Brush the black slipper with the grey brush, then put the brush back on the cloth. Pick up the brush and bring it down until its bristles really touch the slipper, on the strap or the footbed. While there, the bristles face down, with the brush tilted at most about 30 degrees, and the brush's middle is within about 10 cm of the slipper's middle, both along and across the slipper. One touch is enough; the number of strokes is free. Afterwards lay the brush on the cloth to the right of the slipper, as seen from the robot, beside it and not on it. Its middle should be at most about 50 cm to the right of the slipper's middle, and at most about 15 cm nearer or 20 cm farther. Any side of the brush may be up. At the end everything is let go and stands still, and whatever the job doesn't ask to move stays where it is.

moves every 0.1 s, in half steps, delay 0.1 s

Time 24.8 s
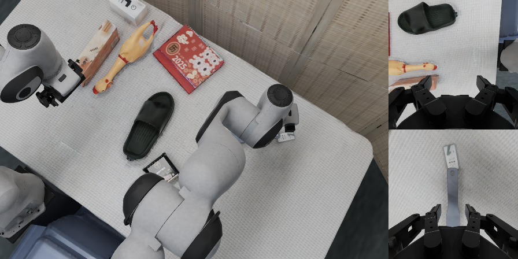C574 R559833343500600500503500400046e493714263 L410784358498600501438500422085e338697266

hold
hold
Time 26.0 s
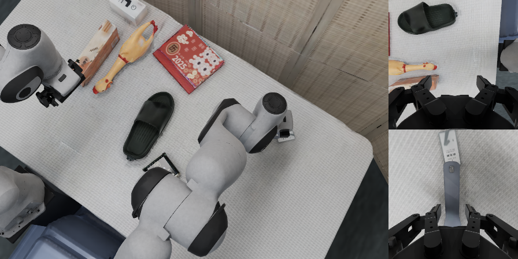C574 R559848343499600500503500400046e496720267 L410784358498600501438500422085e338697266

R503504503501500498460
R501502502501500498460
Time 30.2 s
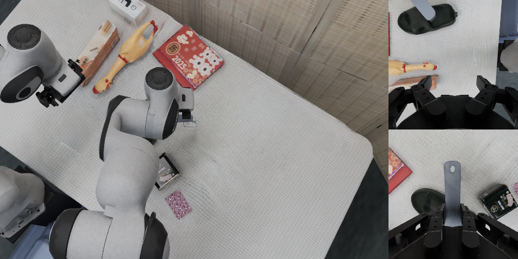C574 R482821350500600500503500400026e465697250 L410784358498600501438500422085e338697266

hold
hold
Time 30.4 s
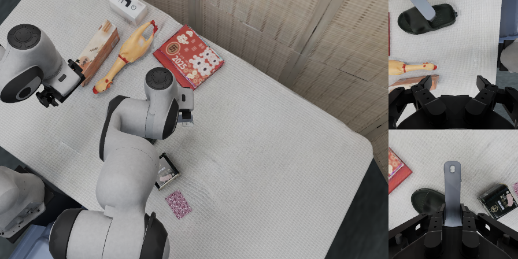C574 R482821350500600500503500400026e465697250 L410784358498600501438500422085e338697266

hold
hold
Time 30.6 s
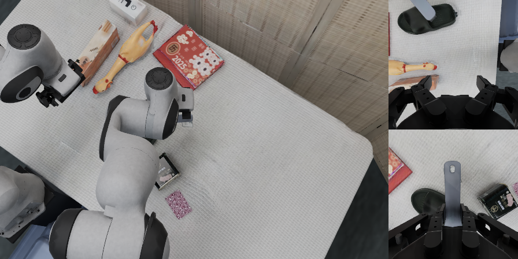C574 R482821350500600500503500400026e465697250 L410784358498600501438500422085e338697266

hold
hold
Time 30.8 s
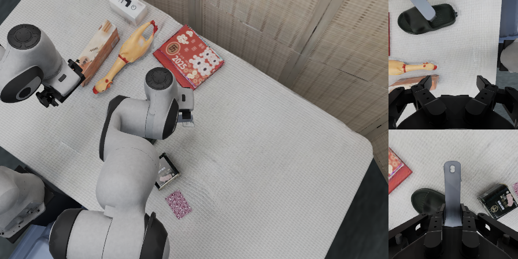C574 R482821350500600500503500400026e465697250 L410784358498600501438500422085e338697266

R501516502
R503530505
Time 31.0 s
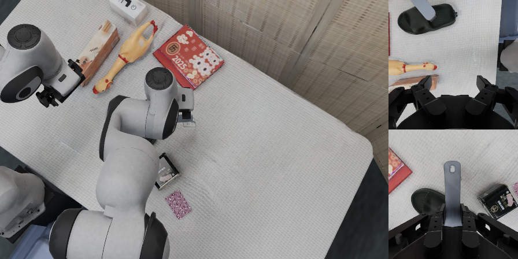C574 R482821350500600500503500400026e465697250 L410784358498600501438500422085e338697266

R506536510
R505530512
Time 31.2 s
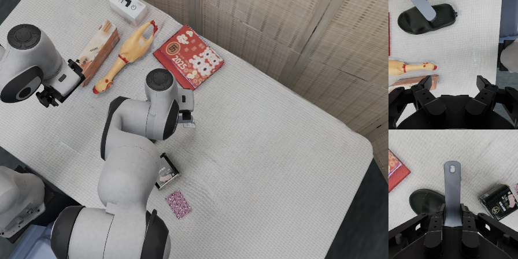C574 R482824350500600500503500400026e466698252 L410784358498600501438500422085e338697266

R508514517
R509510519
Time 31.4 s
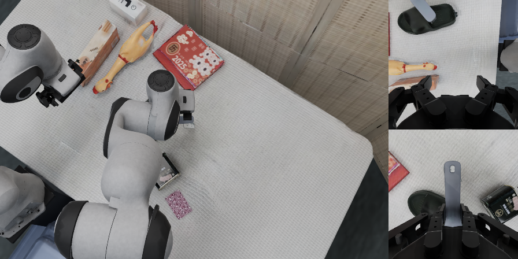C574 R483827351500600500503500400026e467699254 L410784358498600501438500422085e338697266

R510512524
R510512522
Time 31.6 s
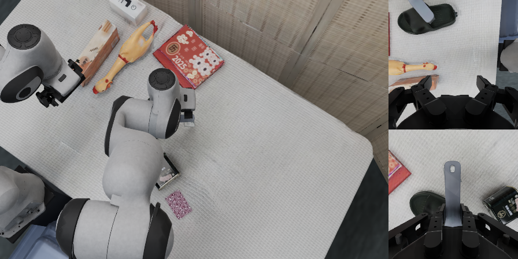C574 R484828352500600500503500400026e467700255 L410784358498600501438500422085e338697266

R510510524
R510510524
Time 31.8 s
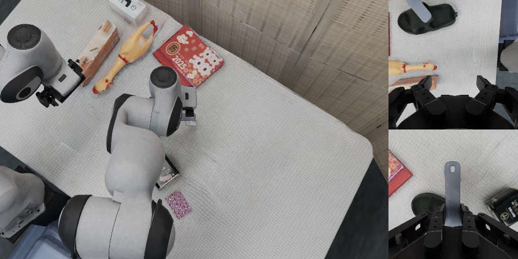C574 R485828354500600500503500400026e468701257 L410784358498600501438500422085e338697266

R506508514
R502504507
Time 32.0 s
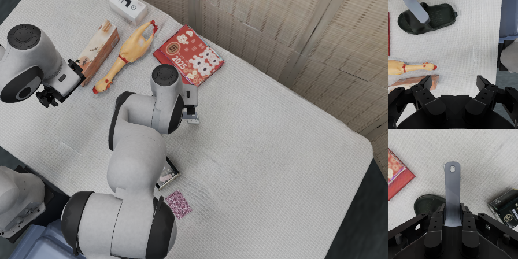C574 R486829356500600500503500400026e468702259 L410784358498600501438500422085e338697266

hold
hold
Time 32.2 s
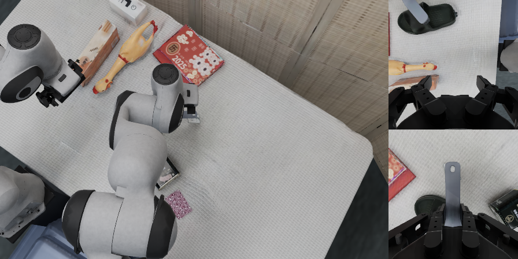C574 R486829357500600500503500400026e468702259 L410784358498600501438500422085e338697266

hold
hold
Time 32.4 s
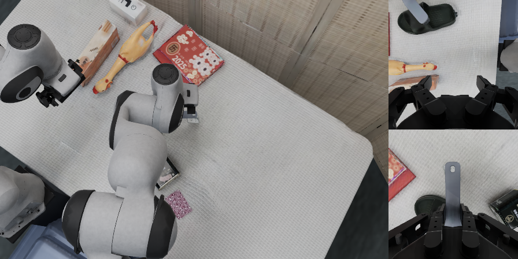C574 R486829357500600500503500400026e468702259 L410784358498600501438500422085e338697266

hold
hold
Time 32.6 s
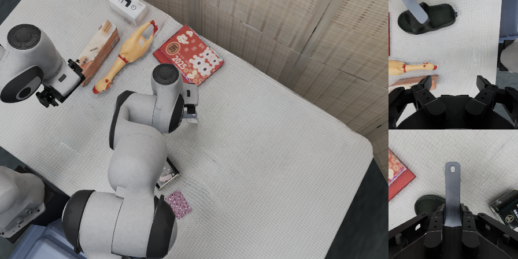C574 R486829357500600500503500400026e468702259 L410784358498600501438500422085e338697266

hold
hold
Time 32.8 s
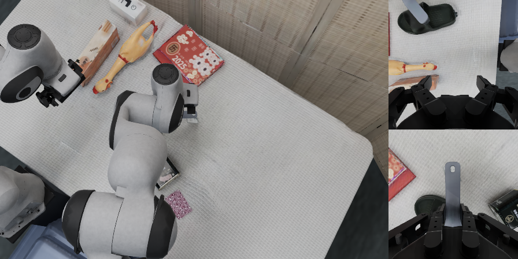C574 R486829357500600500503500400026e468702259 L410784358498600501438500422085e338697266

hold
hold
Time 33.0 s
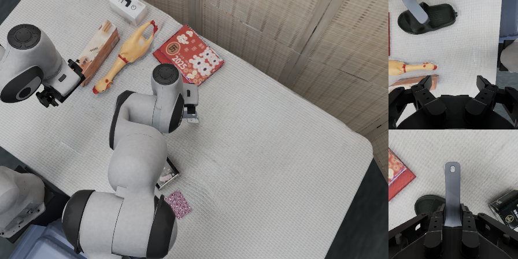C574 R486829357500600500503500400026e468702259 L410784358498600501438500422085e338697266

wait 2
R527494493
R552486484
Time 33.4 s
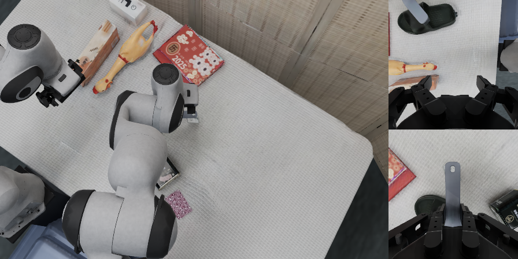C574 R486829357500600500503500400026e469702259 L410784358498600501438500422085e338697266

R598484470499500496490
R617486461500500494490
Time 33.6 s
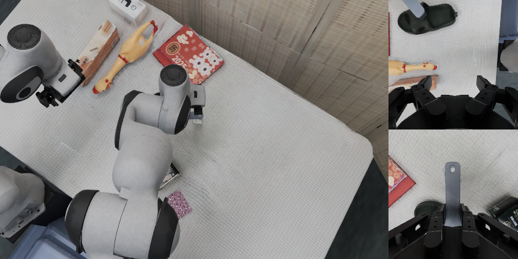C574 R494828355500600500503500400026e470702258 L410784358498600501438500422085e338697266

R627506457499500489490
R629520458501500488490
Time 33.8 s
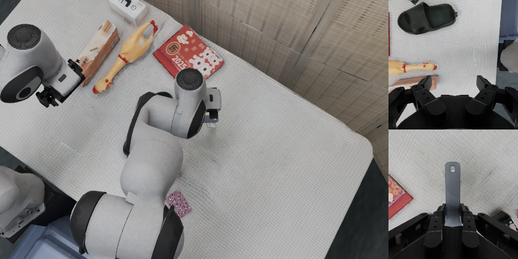C574 R507827351503600500503500400026e473701256 L410784358498600501438500422085e338697266

R621526464501498488490
R614524466501498490490
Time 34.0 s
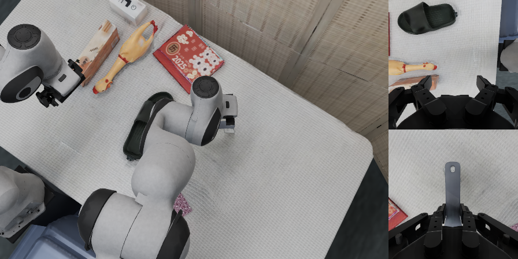C574 R520830346507600500503500400026e476702256 L410784358498600501438500422085e338697266

R583520472500500492490
R558522477
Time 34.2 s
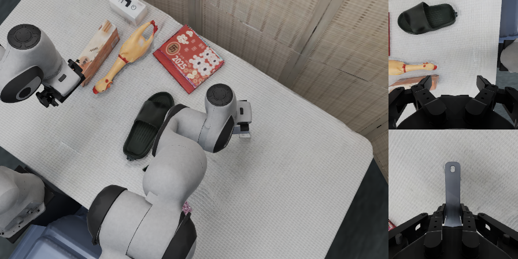C574 R532833343511599500503500400026e479704257 L410784358498600501438500422085e338697266

R503524488
R473524492
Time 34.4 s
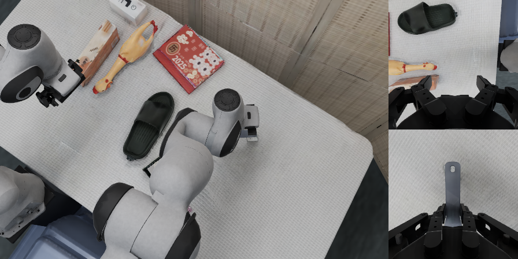C574 R536835341512599500503500400026e481705258 L410784358498600501438500422085e338697266

R441522496
R433522495
